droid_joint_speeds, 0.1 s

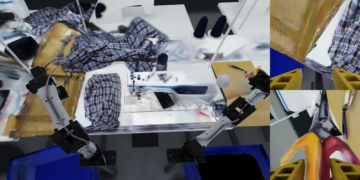R joints -57 161 144 -3 -39 97, 478 -787 130, 93 -26 -26, -15 39 -91, 32. L joints 34 85 95 -80 1 3, 258 421 260, 28 17 -95, 51 -86 0, 40. Camera -174 21 976, 55 0 -84, -3 -100 -2

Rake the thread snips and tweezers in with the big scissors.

[0.01, 0.25, 0.35, 0.06, -0.03, 0.28, 1.00, 0.00, 0.00, 0.00, 0.00, 0.00, 0.00, 0.59]
